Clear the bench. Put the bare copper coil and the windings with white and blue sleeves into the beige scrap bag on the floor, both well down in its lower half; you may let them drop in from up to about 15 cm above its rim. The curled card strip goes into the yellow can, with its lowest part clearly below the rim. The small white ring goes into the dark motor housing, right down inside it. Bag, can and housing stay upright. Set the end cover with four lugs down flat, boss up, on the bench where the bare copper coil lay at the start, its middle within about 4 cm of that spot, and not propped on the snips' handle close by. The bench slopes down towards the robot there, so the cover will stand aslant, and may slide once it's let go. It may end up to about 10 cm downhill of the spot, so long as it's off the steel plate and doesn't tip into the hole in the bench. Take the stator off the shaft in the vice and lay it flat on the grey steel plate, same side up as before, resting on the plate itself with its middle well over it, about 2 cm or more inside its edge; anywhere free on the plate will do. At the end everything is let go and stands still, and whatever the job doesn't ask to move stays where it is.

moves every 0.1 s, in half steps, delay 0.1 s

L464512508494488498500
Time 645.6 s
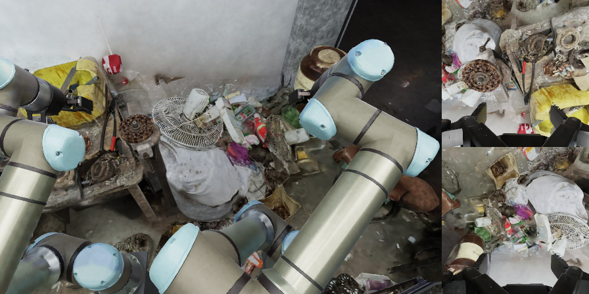C555 R561644391495588548400498493088 L390642380496587549400500493087

L427526516486474495500
L382540526478460495500
L370546527476456495500
L358548528474452493500
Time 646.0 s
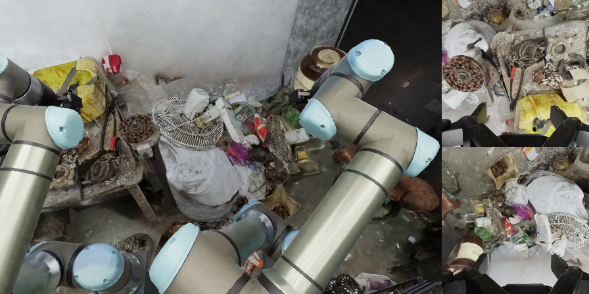C555 R561644391495588548400498493088 L376647383491591540403501476087

L360548528476450493500
L360548530474450493500
L362550530474452493500
L360548530474452493500
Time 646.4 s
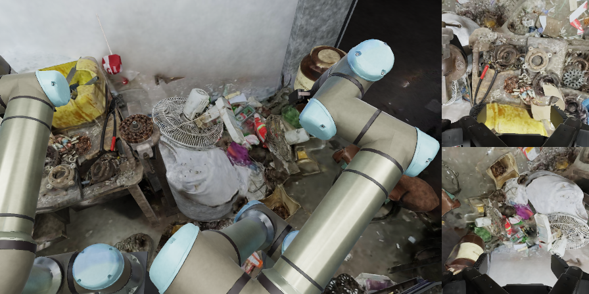C555 R561644391495588548400498493088 L351655389486597521415499448087

L360548528476452493500
L362550526476454495500
L366554527476456495500
L374560527478462495492
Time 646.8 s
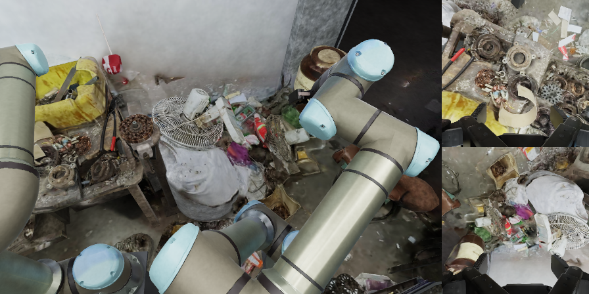C555 R561644391495588548400498493088 L326664394487599502433493426087

L378562529482464495492
L388572526486472495482
L396578526490478497490
L411588523494490498475
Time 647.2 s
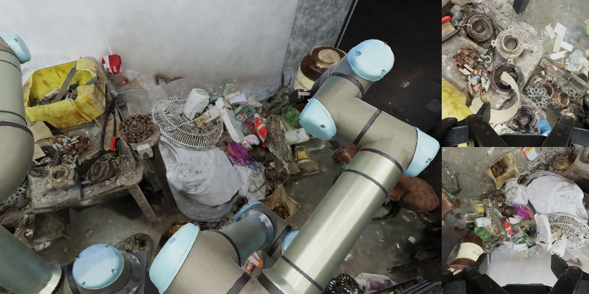C555 R561644391495588548400498493088 L305676399491599489450486415074

L418592526498496500484
L439578519500500500478
L455558514500500500492
L478528507500500500494
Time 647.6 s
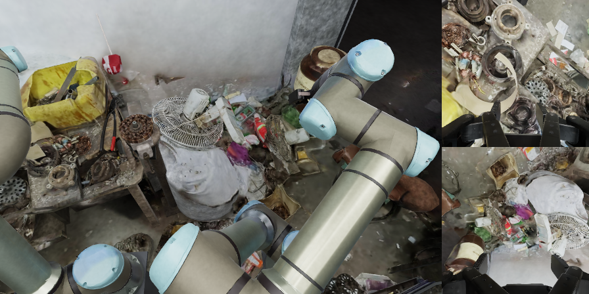C555 R561644391495588548400498493088 L292691402492599487452485413049

L490512503
hold
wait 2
L498532494
L499562488
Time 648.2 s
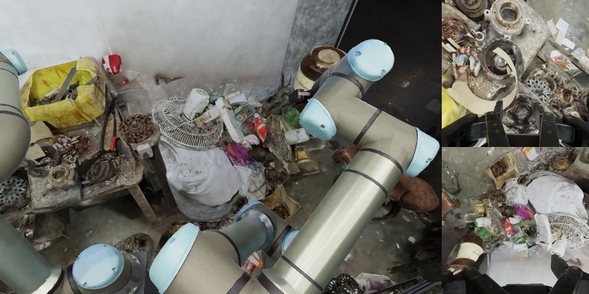C555 R561644391495588548400498493088 L290694403492599487452485413046

L501590482
L501592482
L501588482
L499582484
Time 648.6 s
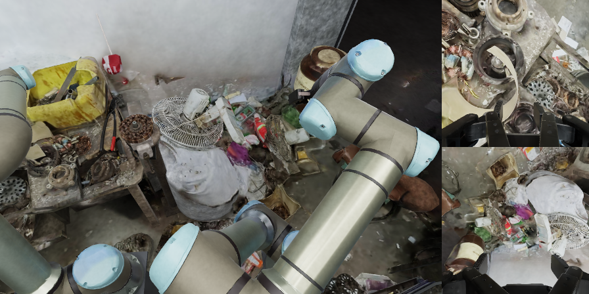C555 R561644391495588548400498493088 L290708400492599487452485413046

L497570488
L495562490
L496544494
L498532494
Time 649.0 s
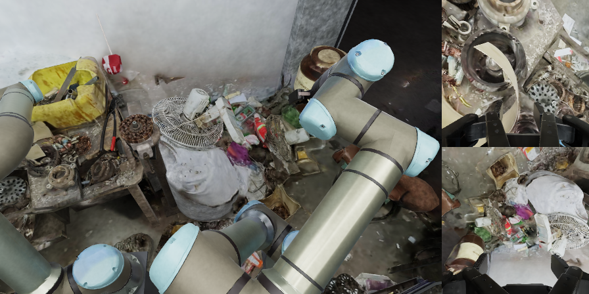C555 R561644391495588548400498493088 L289720398492599487452485413046

L498516496
L498508498
L498502498498500500460
L500502500498500500460
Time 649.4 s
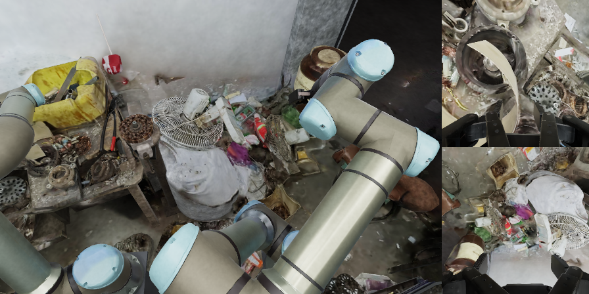C555 R561644391495588548400498493088 L289723398492599487452485413045

L500502500500500500460
L500500502500500500472
L500500500500500500488
L502500498500500500495
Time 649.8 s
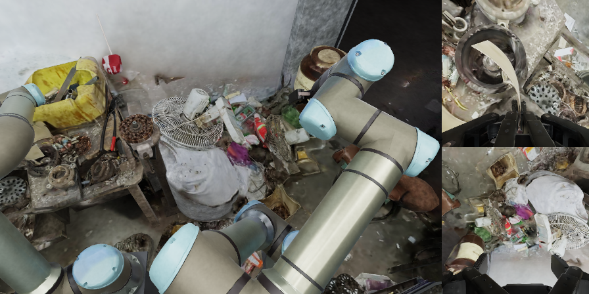C555 R561644391495588548400498493088 L289723398492599487452484413004

hold
hold
hold
hold
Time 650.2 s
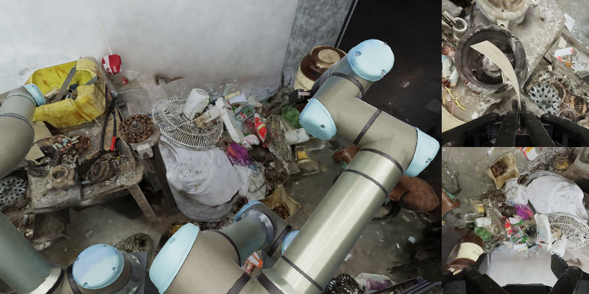C555 R561644391495588548400498493088 L289723398492599487452484413004

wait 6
L500464498
L500428494
L500390492
L498378494
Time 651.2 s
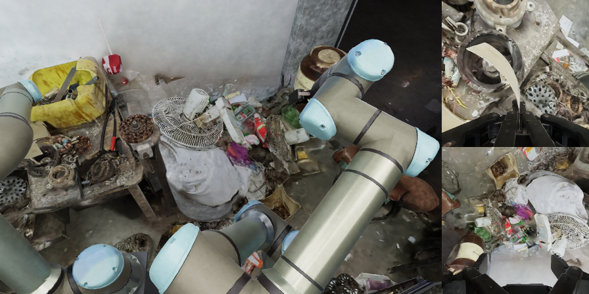C555 R561644391495588548400498493088 L289716397492599486452484414003

L500366500502494500497
L502360504504490500496
L511356521506478500497
L518358531506472500497
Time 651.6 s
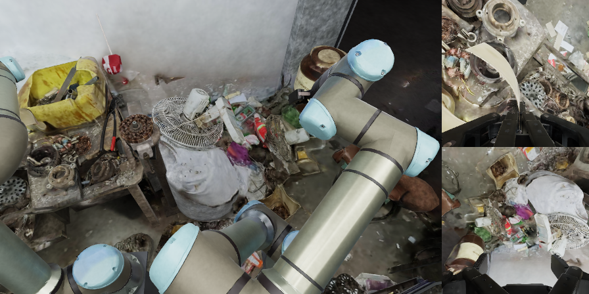C555 R561644391495588548400498493088 L289693397492599487456485411003

L538392574508458498497
L552428605508450498497
L565476634510444499497
L565490636510444499497
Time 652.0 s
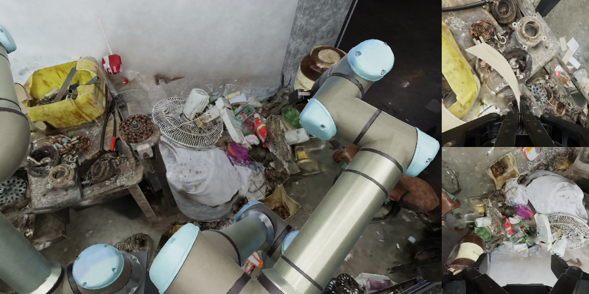C555 R561644391495588548400498493088 L296675411496599490481490402003

L565504636510444499497
L565502638510444499497
L563502634508448498497
L563502628508450498497
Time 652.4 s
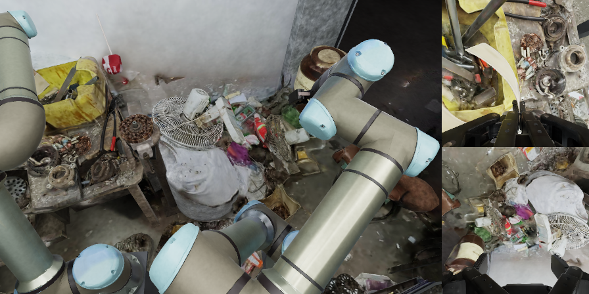C555 R561644391495588548400498493088 L307674435499600496516496401003

L549504599506462498497
L536504572506470498497
L516502535502486498497
L509502515500494500497
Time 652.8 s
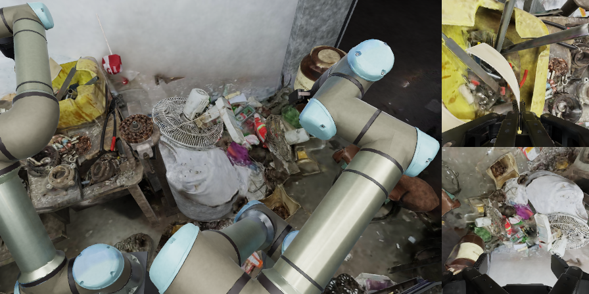C555 R561644391495588548400498493088 L315675452500600500538500407003

hold
hold
L500496500
L500496500
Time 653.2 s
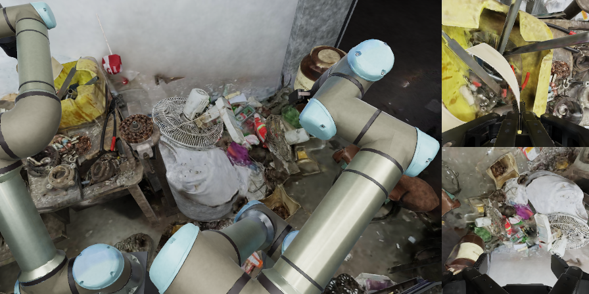C555 R561644391495588548400498493088 L316675453500600499539499408003

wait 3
L520518493500494500497
L541538488502490500497
L539564488502490500497
L520574495
L506574500
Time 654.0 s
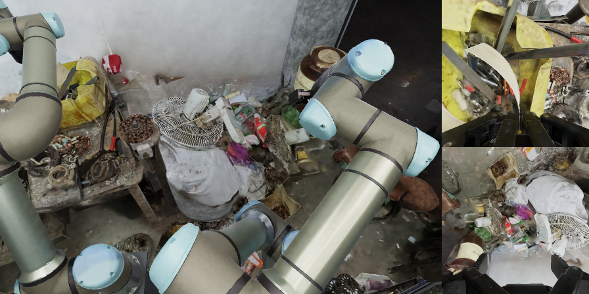C555 R561644391495588548400498493088 L321683451500600500543500410003

L504568500
L502550500
L502540500
L500522500
